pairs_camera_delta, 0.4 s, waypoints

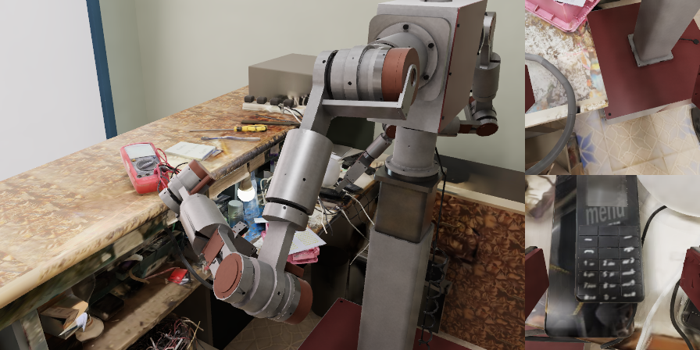R 303 36 1779, -51 65 57, 44 -37 82, 69. L -39 199 1184, 50 49 72, 67 31 -67, 84. Camera 824, 0 -91 -42

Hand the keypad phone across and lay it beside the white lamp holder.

R: position x=-4 y=+25 z=+13 rotation rx=+0.1 ry=-0.8 rz=-0.6 grip=+1 | L: rotation rx=+0.1 ry=+0.0 rz=+0.0
